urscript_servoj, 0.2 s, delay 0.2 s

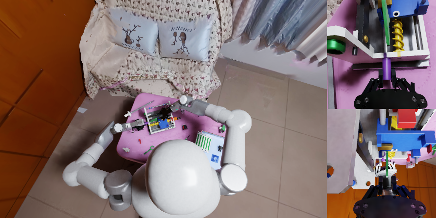R joints 80 21 -113 -65 -124 -1 -47, 442 47 141, -14 70 -70, -98 -20 -1, 17. L joints -38 58 74 -82 -25 -4 -33, 423 180 48, 30 -66 -69, -95 -19 -23, 16. Camera 46 33 1262, 37 -1 -93, -7 -100 -2
servoj([1.3950, 0.3581, -1.9767, -1.1411, -2.1596, -0.0096, -0.8184]) # right
rq_move(194) # right
servoj([-0.6659, 1.0045, 1.2907, -1.4387, -0.4276, -0.0762, -0.5802]) # left
rq_move(197) # left

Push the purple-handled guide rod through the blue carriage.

servoj([1.3950, 0.3581, -1.9762, -1.1411, -2.1595, -0.0117, -0.8201]) # right
servoj([-0.7576, 0.8993, 1.2849, -1.2510, -0.5677, 0.0236, -0.8698]) # left
rq_move(255) # left
